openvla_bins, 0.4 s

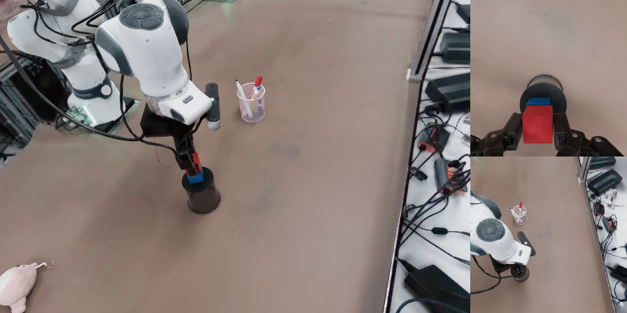R -102 15 781, 12 65 75, 10 74 -66, 35. Camera 738, -12 -66 -74

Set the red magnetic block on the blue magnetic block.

130 132 130 127 127 128 205
